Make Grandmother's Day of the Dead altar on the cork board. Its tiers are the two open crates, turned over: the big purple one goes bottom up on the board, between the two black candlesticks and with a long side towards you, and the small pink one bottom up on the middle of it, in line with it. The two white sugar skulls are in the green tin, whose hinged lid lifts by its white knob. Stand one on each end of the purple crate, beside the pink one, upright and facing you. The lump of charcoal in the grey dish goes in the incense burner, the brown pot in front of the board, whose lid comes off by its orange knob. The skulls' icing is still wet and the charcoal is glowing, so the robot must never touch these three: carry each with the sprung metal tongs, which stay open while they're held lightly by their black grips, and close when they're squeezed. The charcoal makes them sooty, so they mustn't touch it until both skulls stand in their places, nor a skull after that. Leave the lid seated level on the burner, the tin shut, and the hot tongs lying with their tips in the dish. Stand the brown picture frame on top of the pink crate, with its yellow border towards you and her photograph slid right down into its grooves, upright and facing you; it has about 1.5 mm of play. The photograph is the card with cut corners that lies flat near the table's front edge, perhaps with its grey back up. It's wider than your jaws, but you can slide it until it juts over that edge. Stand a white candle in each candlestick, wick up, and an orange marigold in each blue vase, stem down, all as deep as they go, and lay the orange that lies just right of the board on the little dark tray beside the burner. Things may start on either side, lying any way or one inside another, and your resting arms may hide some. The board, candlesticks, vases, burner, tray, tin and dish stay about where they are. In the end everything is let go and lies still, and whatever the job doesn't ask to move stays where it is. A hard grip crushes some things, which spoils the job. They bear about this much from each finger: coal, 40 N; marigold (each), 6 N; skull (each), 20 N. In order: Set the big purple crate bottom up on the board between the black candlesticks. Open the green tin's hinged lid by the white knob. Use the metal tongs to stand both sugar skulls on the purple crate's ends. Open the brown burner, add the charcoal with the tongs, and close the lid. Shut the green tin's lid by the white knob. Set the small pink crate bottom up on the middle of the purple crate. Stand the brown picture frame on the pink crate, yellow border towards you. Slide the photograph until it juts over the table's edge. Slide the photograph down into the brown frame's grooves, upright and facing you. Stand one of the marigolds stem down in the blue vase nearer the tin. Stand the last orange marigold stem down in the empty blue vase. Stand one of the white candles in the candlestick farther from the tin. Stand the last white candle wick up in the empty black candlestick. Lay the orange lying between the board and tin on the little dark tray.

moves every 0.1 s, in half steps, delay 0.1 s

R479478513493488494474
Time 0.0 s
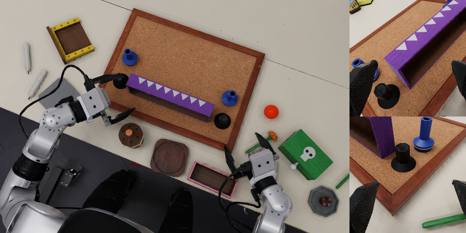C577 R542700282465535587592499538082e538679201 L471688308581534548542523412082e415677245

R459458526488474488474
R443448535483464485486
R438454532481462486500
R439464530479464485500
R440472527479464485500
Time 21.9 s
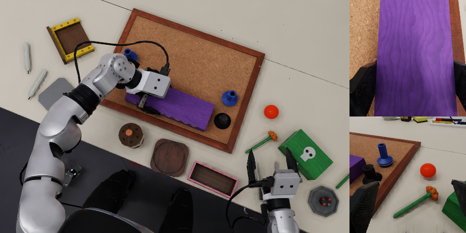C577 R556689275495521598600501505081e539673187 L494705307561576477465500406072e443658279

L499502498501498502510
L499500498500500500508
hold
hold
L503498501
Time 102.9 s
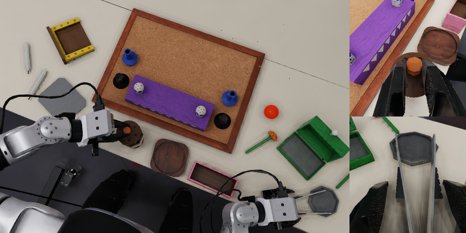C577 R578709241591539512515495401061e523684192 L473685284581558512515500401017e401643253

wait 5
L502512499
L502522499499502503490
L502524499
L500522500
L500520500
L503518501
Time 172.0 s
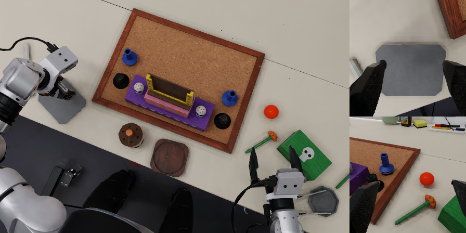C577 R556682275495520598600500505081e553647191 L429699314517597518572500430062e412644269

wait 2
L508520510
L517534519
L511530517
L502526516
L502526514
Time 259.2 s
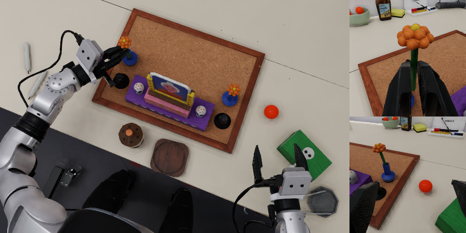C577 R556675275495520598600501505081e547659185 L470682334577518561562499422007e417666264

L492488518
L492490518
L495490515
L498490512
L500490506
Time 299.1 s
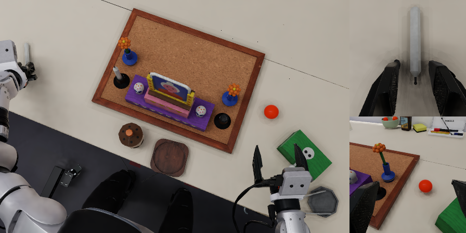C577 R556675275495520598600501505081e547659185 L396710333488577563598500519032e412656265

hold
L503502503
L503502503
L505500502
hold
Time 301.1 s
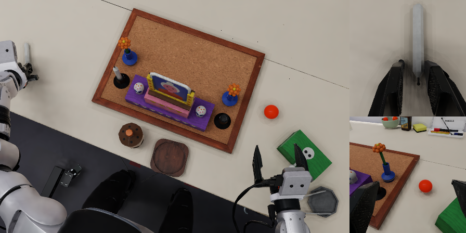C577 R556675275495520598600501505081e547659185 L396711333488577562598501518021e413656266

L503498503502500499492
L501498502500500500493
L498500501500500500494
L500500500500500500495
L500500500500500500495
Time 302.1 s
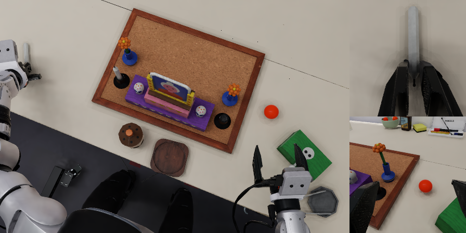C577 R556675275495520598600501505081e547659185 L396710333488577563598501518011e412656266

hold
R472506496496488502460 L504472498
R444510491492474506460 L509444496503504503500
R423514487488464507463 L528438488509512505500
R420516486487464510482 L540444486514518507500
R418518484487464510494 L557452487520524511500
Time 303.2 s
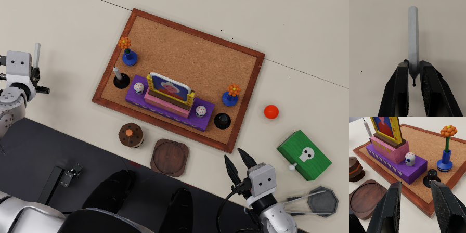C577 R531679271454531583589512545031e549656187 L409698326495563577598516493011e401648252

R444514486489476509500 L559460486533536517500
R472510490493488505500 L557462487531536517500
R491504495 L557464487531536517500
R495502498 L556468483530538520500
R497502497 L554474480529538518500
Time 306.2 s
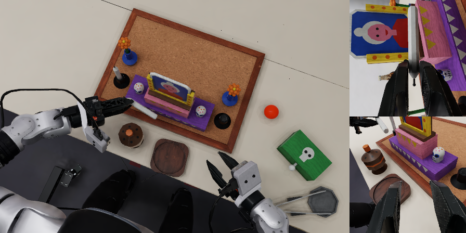C577 R522681269441533574581518556031e551656189 L476680299592526530478596485011e404652255

L545498473526532520500
L545498473526532522500
L545500473526530522500
L545500473526530522500
L543500473528528521500
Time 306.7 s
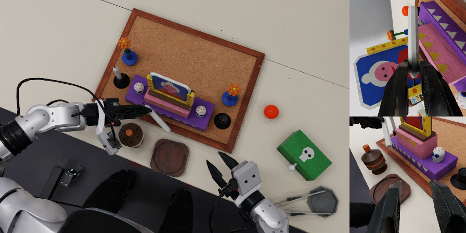C577 R522681269441533574581518556031e551656189 L487679294592537513461592512011e408654262

L544500475531528522500
L544500475531528522500
L544500475531528522500
L541502474531526522500
L543502473531524522500
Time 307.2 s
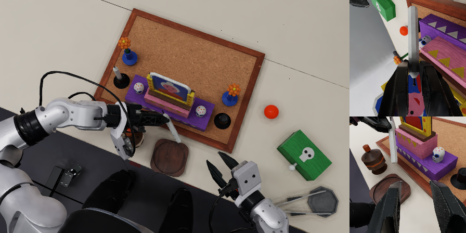C577 R522681269441533574581518556031e551656189 L498679288585552504452576545011e417655270

L544502475533524521500
L545502477534524520500
L539502479532522519500
L534502482528518514500
L527502487522514512500
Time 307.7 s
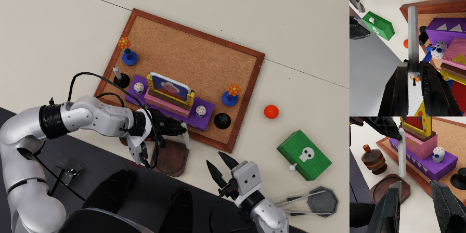C577 R522681269441533574581518556031e551656189 L507679284578563503452556568011e426654276

L518500492516508506500
L517496493512506504500
L517496493512506504500
L520492490512508504500
L520494492512508504500
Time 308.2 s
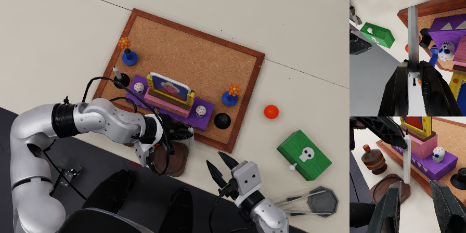C577 R522681269441533574581518556031e551656189 L510680282573568506453544576011e432654278

L518494492512508504500
L518494492512508504500
L511494495507506501500
L508492499
L506492500
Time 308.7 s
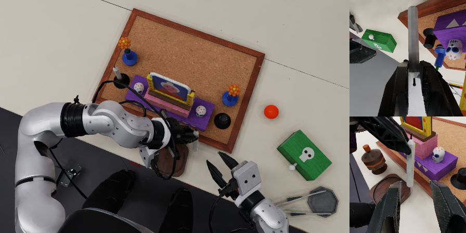C577 R522681269441533574581518556031e551656189 L513681280571570507456537582012e435653279

L506490500
L507490497
L507488497
L506490498
L504492500
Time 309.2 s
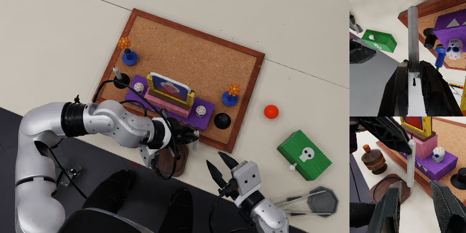C577 R522681269441533574581518556031e551656189 L513680280571570507456536582012e436653279

L503494501
L502496499
hold
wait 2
R486510514501502502500
R474520526
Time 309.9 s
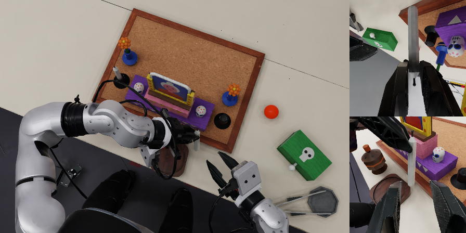C577 R522681269441533574581518556031e550657189 L514680280572569507457537582012e436653279

R476520521501502502500
R479524517
R482522518
R481520521500502500500
R488518514
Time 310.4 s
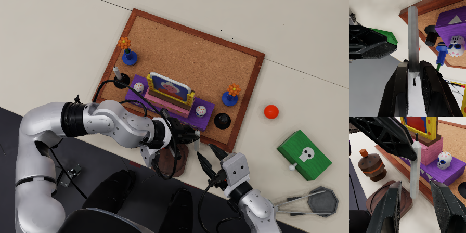C577 R517684274442530575581518556031e550662194 L514680280572569507457537582012e436653279

R490512513
R493508514
R491508515
R490510513
R490510513
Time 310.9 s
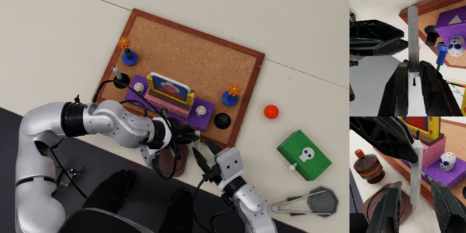C577 R514686277442531576581518555031e549665197 L514680280572569507457537582012e436653279

R490508513
R495506509
R498502505
R499502503
hold
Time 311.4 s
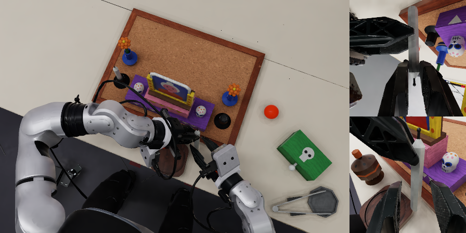C577 R513687279442531575582519555031e549667199 L514680280572569507457537582012e436653279

hold
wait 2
R499500503500500500495
R498500501500500500495
R500500500500500500492
R500500500500500500492
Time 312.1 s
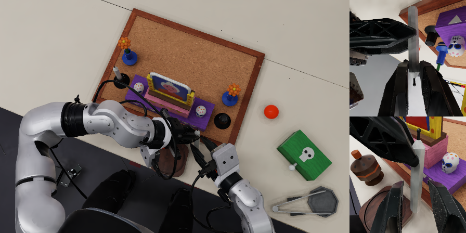C577 R513687279442531575582519555026e548667199 L514680280572569507457537582012e436653279

R500500500500500500492
R500500500500500500492
R500498500500500500492
R500498500500500500493
R500500500500500500495
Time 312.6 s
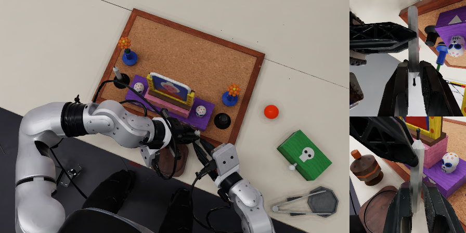C577 R513687279442531576582518555012e548667199 L514680280572569507457537582012e436653279

R500500500500500500495
R500500500500500500495
R499498498500500500506
hold
hold
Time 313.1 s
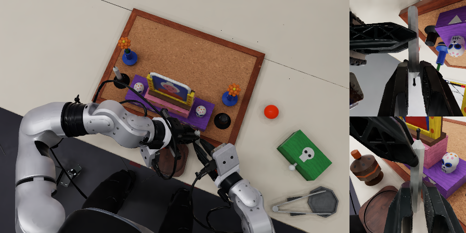C577 R513687279442531576582518555012e548667199 L514680280572569507457537582012e436653279

hold
L501500502500500500540
L501500502500500500540
L498500501500500500540
L500500500500500500538
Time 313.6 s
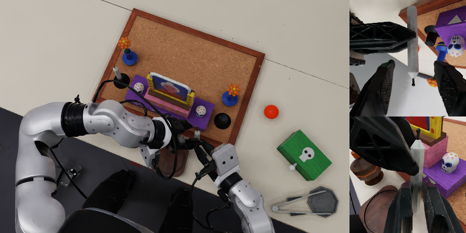C577 R513687279443532576582518555012e549667199 L514680280572569507456537582056e436653279

L500500500500500500525
L500500500500500500511
hold
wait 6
R516500506503514497500 L478480498
R531500511505526496500 L455460497499498498500
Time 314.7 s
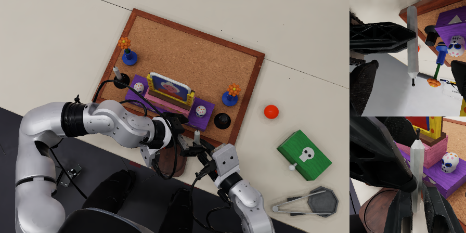C577 R513687279443532576582518554012e548667199 L513679281572569507456537582081e435652279

R531496511507526495500 L455458491
R537494515508530492500 L461462490489496494500
R544494516510538492500 L461468495482492492500
R551494518509542490500 L460474504473486487500
R553492517511544489500 L467482505467484483500
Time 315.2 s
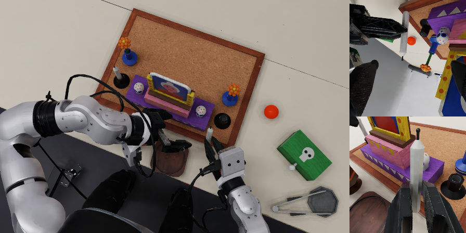C577 R521687281464530588593513533012e546669196 L504671281574567508454542578081e425648277

R554492516511544489500 L472488510464480480500
R554494514511544489500 L475492513464476480500
R554494516511544489500 L476496516461476479500
R554494514509544490500 L477496518461476479500
R551496513508544488500 L475498519461476479500
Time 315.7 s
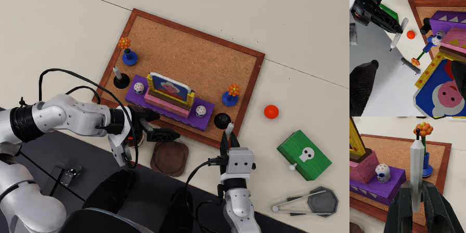C577 R533686284498525597600506501012e543673195 L497668284582558504451566557081e416648271

R551498513506542489500 L476498521463474479500
R532502508502528490500 L475500519463474479500
R514506503500512494500 L474498522463474479500
R503504501 L474500522461474479500
L474502522461476479500
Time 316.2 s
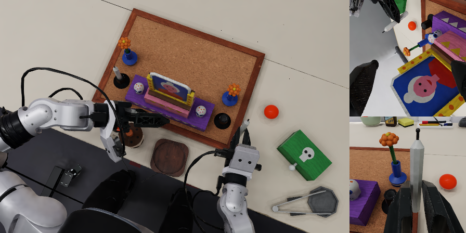C577 R541685286520521596598501479012e540677197 L491668289590544506456586525081e410648265

L474504520462476481500
L472504522462474481500
L472504522461474479500
L472504522461474479500
L470506521462474481500
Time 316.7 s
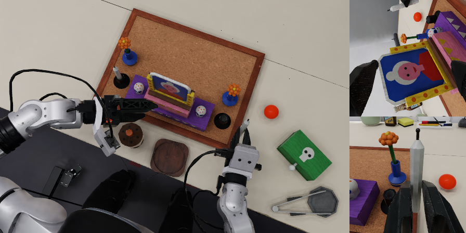C577 R541685286520521596598500479012e540677197 L486668293594532512468595493081e406648261

L470508521462474481500
L470510521462474481500
L471510523461474479500
L471510523462474481500
L470510521462474481500
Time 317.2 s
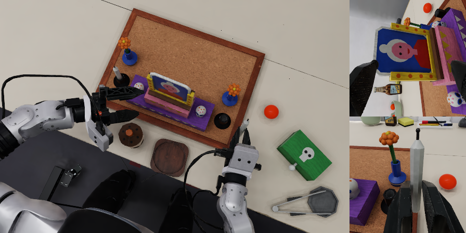C577 R541686286520521596598500479012e540677197 L480670298595523522486592464081e404648257

L469512519462474481500
L468514522462474481500e492510482
L468516522462474481500e493512483
L468514522462474481500
L470516521462476481500
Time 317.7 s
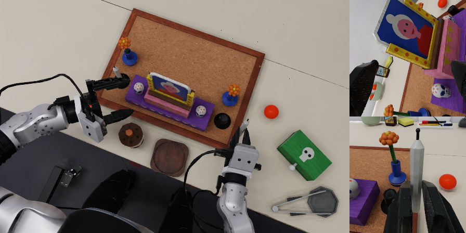C577 R541686286520521596598500479012e540677197 L475671302593516533506581442081e403650255

L470518521459474480500
L467520520459474480500
L466524518460474482500
L466522518460476482500
L467524520460474482500
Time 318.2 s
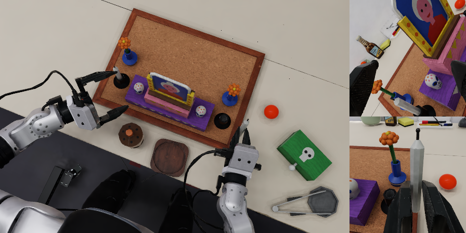C577 R541686286520521596598500479012e540677197 L470674306588513545529561426081e402650252

L468526518459474480500
L468528516460474482500
L469526515459476480500
L468528516460476482500
L469528515463478483500
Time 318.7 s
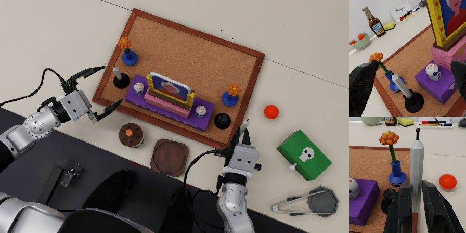C577 R541686286520521596598500479012e540677197 L464677311581514558551534421081e401651251

L472530512466480486500
L477526507471484488500
L482522503480490493500
L485520500483492496500
L484522502483490496500
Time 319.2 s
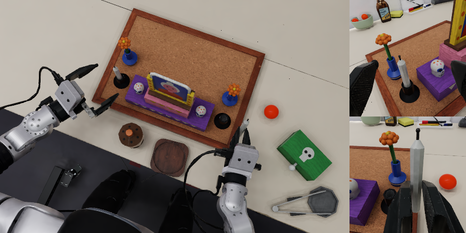C577 R541686286520521596598500479012e540677197 L460680314575516564563513423081e401651250

L482524503481488495500
L482522503480488493500
L483522501482490494500
L488518496488494496500
L491516495492498501500
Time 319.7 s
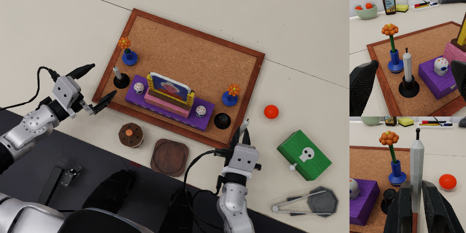C577 R541686286520521596598500479012e540677197 L458682315572519567568502427081e401652250

L491514495
L491514495
L491512495
L491512495
L494508496
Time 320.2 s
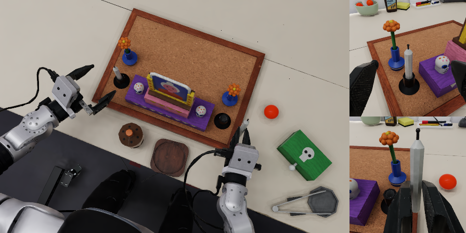C577 R541686286520521596598500479012e540677197 L457683315571521567569500427081e401652250

L497504499
hold
hold
R487502516
R476504532
R479508528500502500500
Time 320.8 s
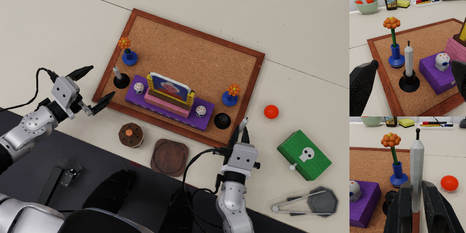C577 R539685288520520596598501480012e539677199 L457684315571521567569500427081e401651250

R483514522
R486512519
R485508521
R487508516
R491506510
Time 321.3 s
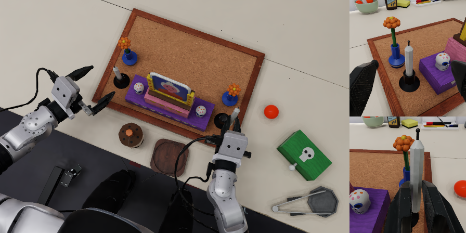C577 R535686294521520596598501479012e537680205 L457684315571522567569500427081e401651250

R493506509501500497500
R493506509
R490506513
R490506513
R492504512
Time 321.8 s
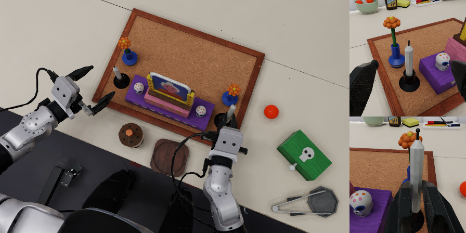C577 R534688296521520596598500479012e536681208 L457684315571522567569500427081e401651250

R494502507
R497498503
R496498502
R498496501
R498496501
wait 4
R498504501
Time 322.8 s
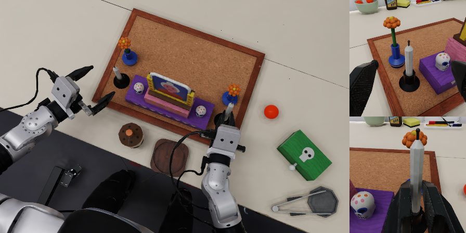C577 R533689297521520596598500479012e535682209 L457684315571522567569500427081e401651250

R498508501498500501500
R501514502
R502518504
R501520502508500499500
R500520500514500498500
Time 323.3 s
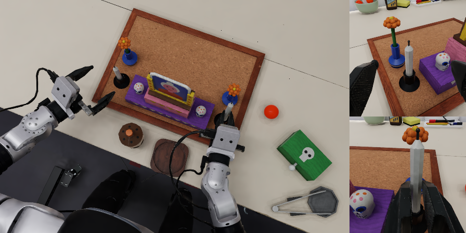C577 R533690297521520596598500479012e534682209 L457684315571522567569500427081e401651250

R500518496516502496500
R500516494517500495500
R499516492519500494500
R498516490522500495500
R499514492517500495500
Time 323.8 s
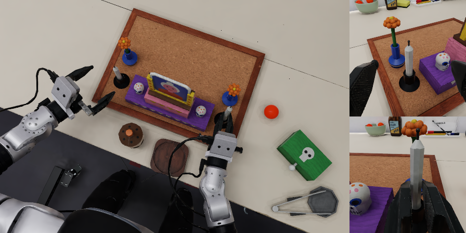C577 R533693297522505597598500478012e531684207 L457684315571522567569500427081e401651250

R500510494507500497500
R498508494
R498508494
R498508496
R497506497
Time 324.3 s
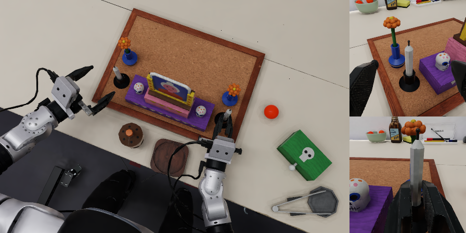C577 R533694296522499598598500478012e529685206 L457684315571522567569500427081e401651250

R498506496
R499504498
hold
hold
R500500500500500500538
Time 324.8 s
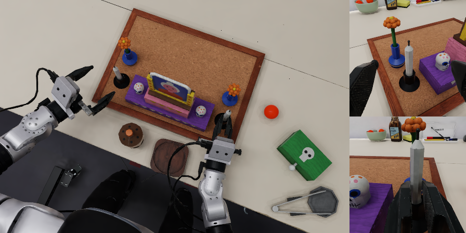C577 R533694296522500598598500478012e529685206 L457684315571522567569500427081e401651250

R500500500500500500538
R500500500500500500526
R500502500500500500507
hold
hold
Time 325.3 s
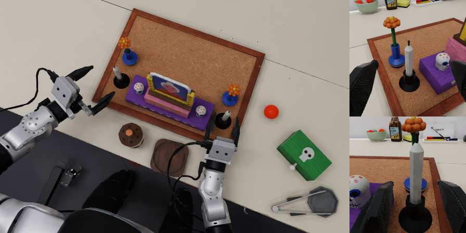C577 R533695296522500598598500478049e529685205 L457684315571522567569500427081e401651250

hold
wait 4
R494492474
R489484448
R498476444495506504500
R510472457490510506500
